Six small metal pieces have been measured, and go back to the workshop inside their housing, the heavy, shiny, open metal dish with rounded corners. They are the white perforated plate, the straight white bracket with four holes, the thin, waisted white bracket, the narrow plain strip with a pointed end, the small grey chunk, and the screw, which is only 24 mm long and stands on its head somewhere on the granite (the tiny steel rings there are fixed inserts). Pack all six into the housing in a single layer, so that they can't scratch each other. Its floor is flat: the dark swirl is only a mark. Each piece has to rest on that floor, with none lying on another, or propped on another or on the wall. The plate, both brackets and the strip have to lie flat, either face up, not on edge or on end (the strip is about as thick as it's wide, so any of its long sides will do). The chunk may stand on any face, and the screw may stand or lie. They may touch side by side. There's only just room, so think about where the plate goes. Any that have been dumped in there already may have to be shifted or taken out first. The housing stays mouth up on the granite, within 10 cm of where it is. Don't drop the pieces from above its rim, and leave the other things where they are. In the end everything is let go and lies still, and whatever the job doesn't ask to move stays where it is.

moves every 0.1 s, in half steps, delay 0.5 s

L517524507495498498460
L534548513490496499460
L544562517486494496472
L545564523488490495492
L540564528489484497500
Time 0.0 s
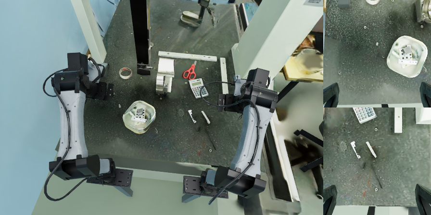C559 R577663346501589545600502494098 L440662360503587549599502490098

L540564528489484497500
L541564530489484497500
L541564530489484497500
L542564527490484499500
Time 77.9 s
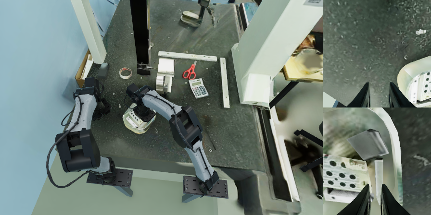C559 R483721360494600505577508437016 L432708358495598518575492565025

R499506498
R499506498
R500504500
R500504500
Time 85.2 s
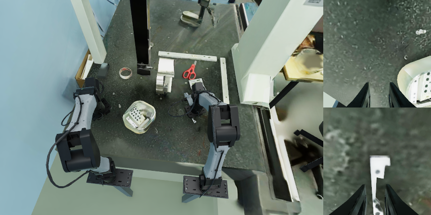C559 R551734374494599514593501536025 L432708358495598518575492565025

R501504493
R501504493
R501504493
R501502493
R501502493
R502502492
R503502494
R502502495
R500502496
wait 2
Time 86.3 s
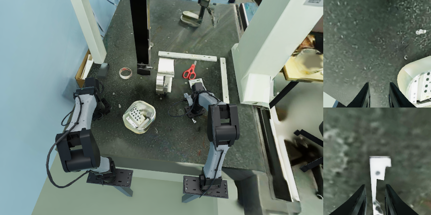C559 R551735374494599512593501536025 L432708358495598518575492565025

R501502497498500501475
R501502497498500501475
R501502497498500501492
R499500498500500500494
R499500498500500500494
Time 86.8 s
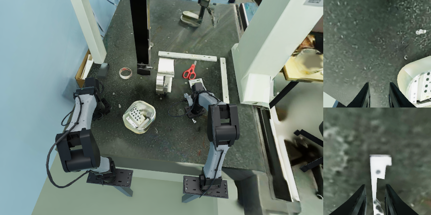C559 R552735373494599512593502536025 L432708358495598518575492565025

R501502497500500500494
R502478499504500500494
R500454500510500501494
R480414493510494501494
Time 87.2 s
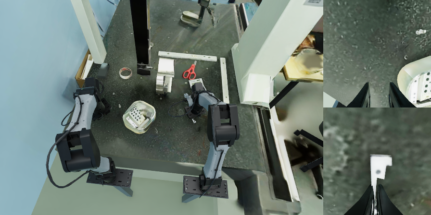C559 R552735373494599512593502536007 L432708358495598518575492565025

R460376490510486501494
R439378492512480500494
R419396494512472500494
R416424484507470501494
R447450486503480501494
R445458496505478502494
R433460502510474501494
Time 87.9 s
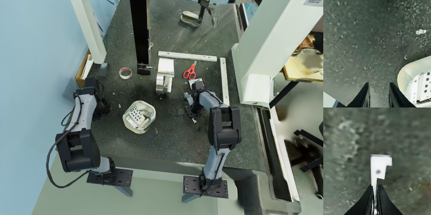C559 R548724371493599513592501539007 L432708358495598518575492565024

R416462505513468502494
R399468507511462503494
R402474512511462503494
R407482517509464504494
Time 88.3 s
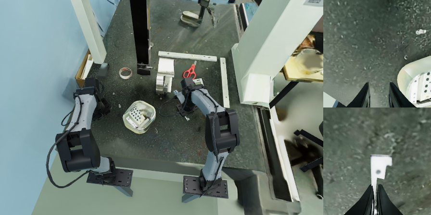C559 R537719368492599510586502550007 L432708358495598518575492565024

R408488519508464502494
R406490519506464503494
R403486523507464505494
R405486527507464505494
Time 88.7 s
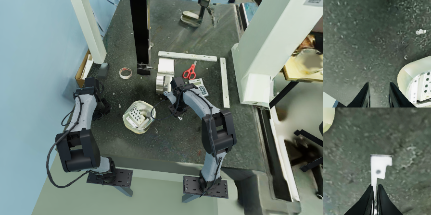C559 R523716368490599512577500564007 L432708358495598518575492565024

R404486529507462505494
R403486530507462505494
R431488519505470504494
R437488518505472504494
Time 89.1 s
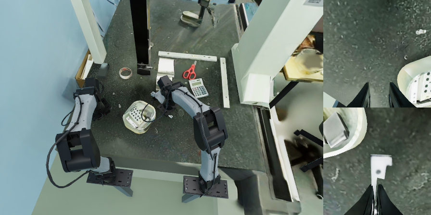C559 R510716370488599512565499576007 L432708358495598518575492565024

R444488519503474505494
R437486527506474506494
R440490519505474504494
R447490511502478504494
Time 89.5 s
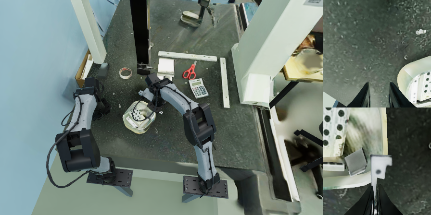C559 R496716375485598513552497586007 L432708358495598518575492565024

R458490507502480504494
R469496506500486504494
R480502504499490503494
R481506506497492504494
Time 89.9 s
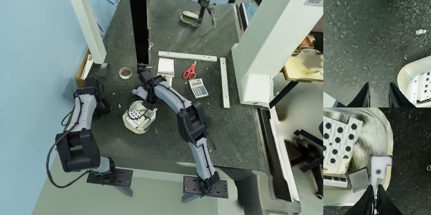C559 R489716379484598513543496590007 L432708358495598518575492565024

R481508506497494504494
R481508506497494504494
R481504506499494503494
R482498505500494504494
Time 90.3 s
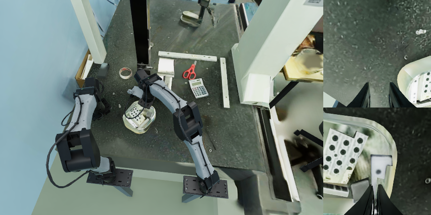C559 R485717380484598511538496592007 L432708358495598518575492565024

R483492502503494505494
R485490501503494505494
R485490501503494505494
R485490501503494505494
